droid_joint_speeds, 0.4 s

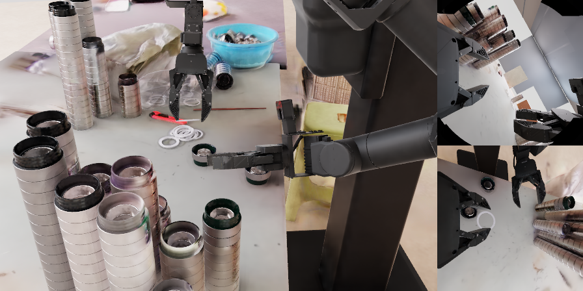R joints 96 -130 -78 -135 -71 54 -2, 288 -24 177, 5 44 -90, 100 -4 3, 56. L joints 45 18 -29 -106 -34 -12 56, 237 145 162, 99 14 2, 14 -87 -48, 76. Camera 255 939 695, -4 -85 -53, -100 4 1

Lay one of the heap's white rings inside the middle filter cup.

[0.09, -0.17, 0.05, 0.06, 0.05, -0.34, -0.16, 0.55, -0.20, -0.01, -0.21, -0.06, -0.22, 0.52, -0.13, 0.30]
